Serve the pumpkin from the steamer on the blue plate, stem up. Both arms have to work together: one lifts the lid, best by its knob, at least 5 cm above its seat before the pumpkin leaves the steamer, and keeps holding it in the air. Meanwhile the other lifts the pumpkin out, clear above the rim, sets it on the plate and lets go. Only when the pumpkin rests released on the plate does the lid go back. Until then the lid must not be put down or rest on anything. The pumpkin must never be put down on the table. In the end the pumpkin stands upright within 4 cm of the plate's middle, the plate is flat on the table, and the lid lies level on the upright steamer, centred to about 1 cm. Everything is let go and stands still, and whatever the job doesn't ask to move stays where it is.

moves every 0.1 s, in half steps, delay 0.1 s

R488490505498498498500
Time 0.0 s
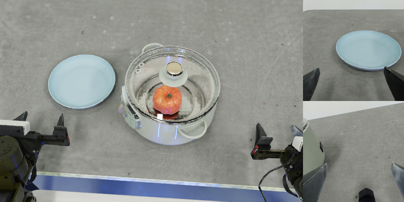C557 R574661338489527596598520506088 L434664347507530595600499493088

R478478507496494498500
R465456516494492496500
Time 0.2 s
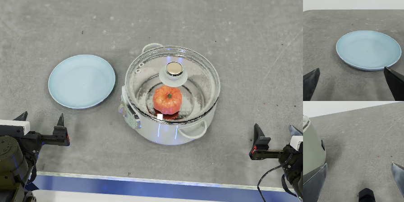C557 R572660339487530595598518508088 L434664347507530595600499493088

R453442523492490496500
R447442525490490495500
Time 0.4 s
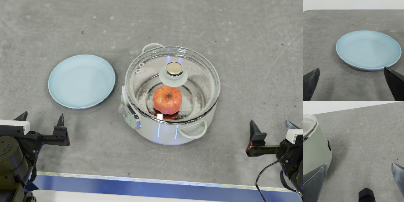C557 R565654341482534592598516513088 L434664347507530595600499493088

R449446525490490495500
R449454523488490493500
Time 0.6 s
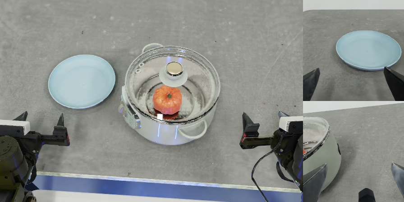C557 R561650343479537591598515516088 L434664347507530595600499493088

R449460521488488493500
R449464521486488493500
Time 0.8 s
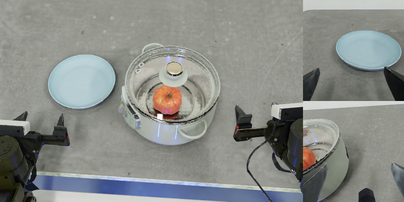C557 R556645345476541588597513520088 L434664347507530595600499493088

R449466521486486493500
R447470521485486491500
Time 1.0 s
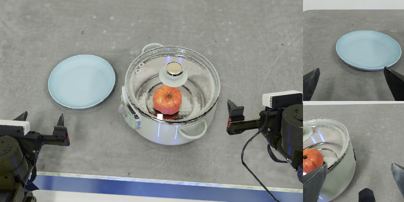C557 R551641347473545585596512524088 L434664347507530595600499493088

R443472521485484489500
R441476521485482489500
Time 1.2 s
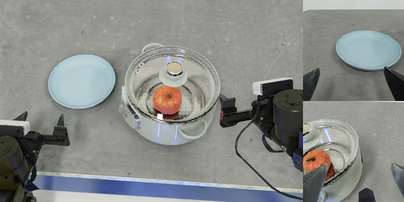C557 R545639349470550581595510529088 L434664347507530595600499493088

R441476521483480487500
R437482521483478487500
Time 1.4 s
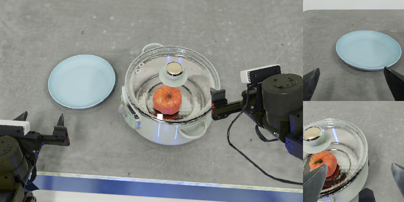C557 R540636351468555577594507533088 L434664347507530595600499493088

R437484521483476487500
R437490519483476485500
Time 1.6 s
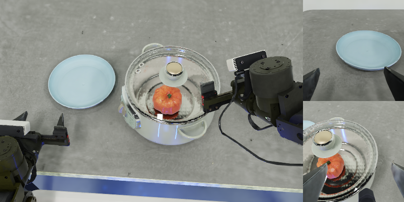C557 R534634354465560572591505540088 L434664347507530595600499493088

R441492517483478485500
R460498510487484489500
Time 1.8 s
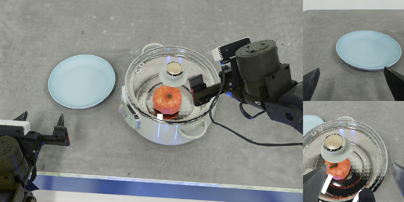C557 R528633356463565566589503546088 L434664347507530595600499493088

R468502508489486491500
R468500510492486492500
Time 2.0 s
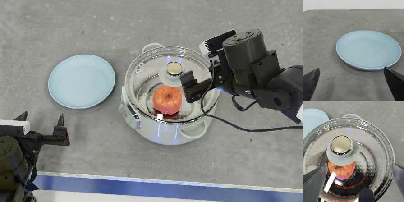C557 R525633357463568563587502550088 L434664347507530595600499493088

R466500510492486492500
R472502508492488492500
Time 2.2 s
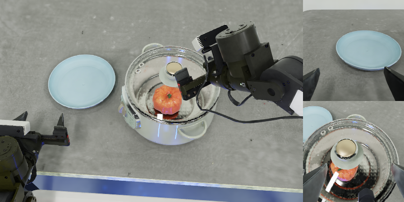C557 R522632358462571559585501553088 L434664347507530595600499493088

R478502505494492494500
R482504505496494494500
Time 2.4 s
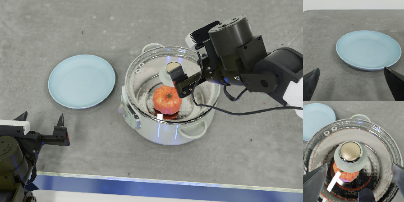C557 R520632359461572557583500556088 L434664347507530595600499493088

R484504505496494496500
R484504505496492496500
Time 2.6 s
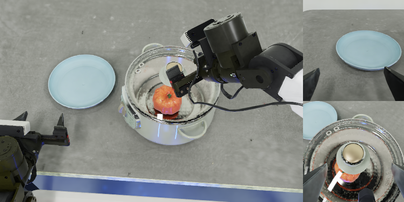C557 R519632359461573556582500557088 L434664347507530595600499493088

R484502505494492496500
R484502505494494496500
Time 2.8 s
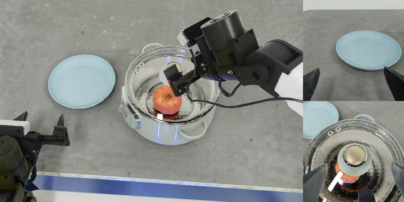C557 R517632360461575554581499559088 L434664347507530595600499493088

R490504503
R496506500
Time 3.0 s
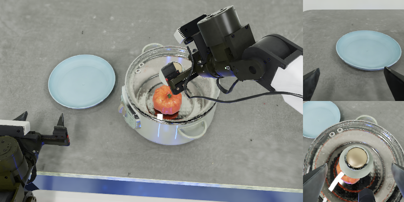C557 R516632360461575553580499560088 L434664347507530595600499493088

R498504500
R496504500
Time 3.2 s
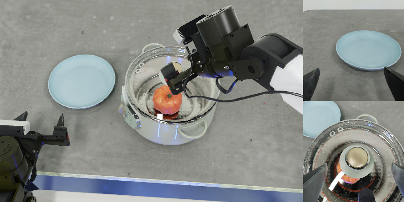C557 R516632360461576552580499560088 L434664347507530595600499493088

R496502500
R498502500
R498502500
hold
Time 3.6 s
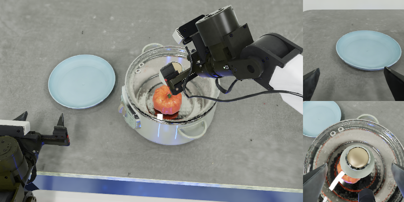C557 R516633360461576552580500560088 L434664347507530595600499493088

hold
hold
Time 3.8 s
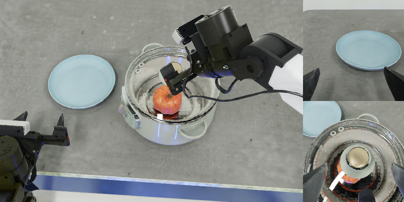C557 R516633360461576552580500560088 L434664347507530595600499493088

hold
R494514508
R487528517
R481540521500500500479
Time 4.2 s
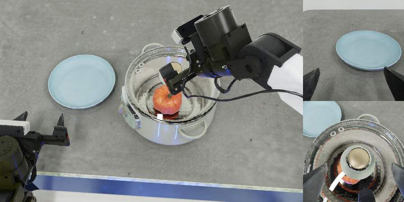C557 R515635361461576552580500560088 L434664347507530595600499493088

R481546523502500500479
R485540521502500502479
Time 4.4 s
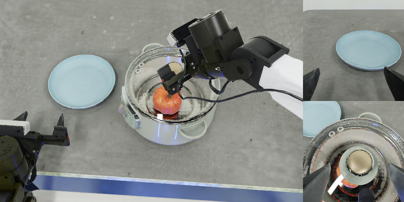C557 R513639363461576551580500560069 L434664347507530595600499493088

R489532517502500502489
R495518510502500500460
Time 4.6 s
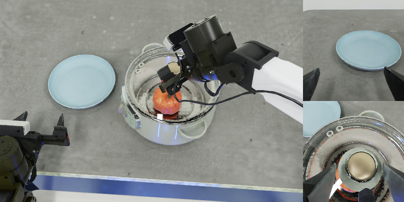C557 R512643364461576552580500560059 L434664347507530595600499493088

R498508506502500500465
R498504500500498500478 L516494499494506500500
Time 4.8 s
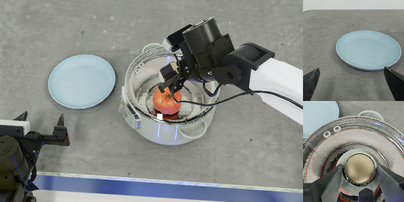C557 R512643365462576552580499560045 L434664347507530595600499493088

R496506498500498502479 L534488500488510501500
R496490498500498502479 L552474501482516503500
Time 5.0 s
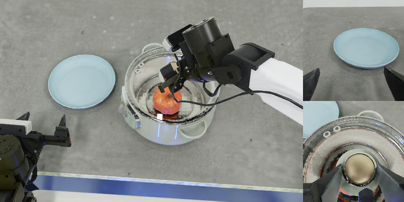C557 R512643365462576553580499560045 L438664346511535593599499488088

R496474498 L560468501478516505500
R496448498 L560468501478516505500
